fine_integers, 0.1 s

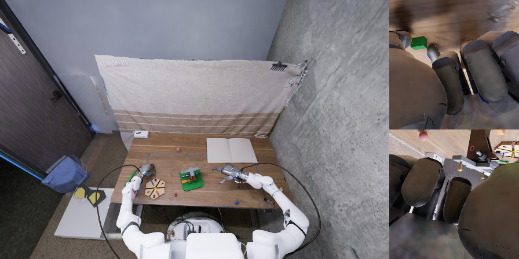R 494 -122 197, -6 72 -69, -79 -46 -41, 92, tips -25 -114 238, -28 -219 239, 4 -138 136, 28 -137 128, 36 -151 114. L 645 410 9, 19 -39 -90, 93 37 4, 24, tips -53 151 220, -51 183 221, -24 140 124, -1 144 121, 16 150 113. Camera -42 73 1317, 67 -2 -74, -2 -100 1
49372,-12160,19693,-21644,10234,5071,9196,-2485,-11433,23830,-2810,-21923,23858,370,-13827,13603,2826,-13685,12780,3633,-15084,11404,64481,40984,901,15479,22556,-3013,2406,-5326,15133,21982,-5140,18282,22111,-2416,14014,12437,-75,14422,12145,1605,15042,11319

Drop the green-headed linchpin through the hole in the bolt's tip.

49369,-12165,19684,-21643,10223,5079,9374,-2476,-11470,23838,-2783,-21873,23867,363,-13835,13591,2830,-13681,12786,3631,-15088,11400,64284,41060,1070,15362,22620,-2992,2580,-5322,15140,21979,-5140,18282,22111,-2418,14017,12435,-75,14422,12144,1605,15042,11319
